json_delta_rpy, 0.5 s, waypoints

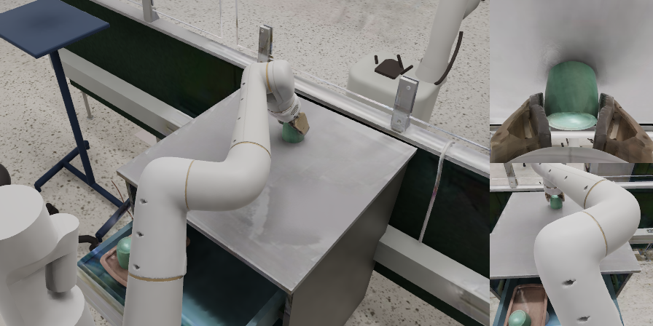R 845 61 39, 50 0 -87, -1 100 -1, 68. Camera -105 -574 914, 56 49 -67, 66 -75 0

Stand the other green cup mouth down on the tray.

{"arm": {"position": {"x": -2.0, "y": -0.4, "z": 1.7}, "rotation": {"roll": 0.0, "pitch": 0.1, "yaw": -0.2}, "grip": 0.13}}
